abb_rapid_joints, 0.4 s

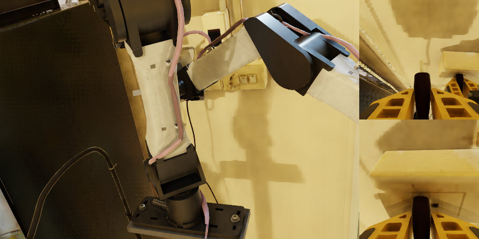R joints 66 149 120 -1 57 27, 384 311 1372, 96 9 -27, 8 -100 -2, 15. L joints 39 77 68 -35 27 23, 334 390 1504, 78 6 -62, 9 -100 1, 15. Camera -403 -8 1687, 81 39 -44, 34 -92 -18
T_ROB_R: MoveAbsJ [65.8,148.9,120.2,-0.5,57.4,26.6], vmax, fine, tool0;
T_ROB_R: g_MoveTo 15.3;
T_ROB_L: MoveAbsJ [39.4,77.2,68.0,-35.0,26.9,23.0], vmax, fine, tool0;
T_ROB_L: g_MoveTo 15.1;

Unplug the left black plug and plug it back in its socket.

T_ROB_R: MoveAbsJ [71.8,128.3,82.2,14.4,51.7,24.2], vmax, fine, tool0;
T_ROB_R: g_MoveTo 0.0;
T_ROB_L: g_MoveTo 0.0;
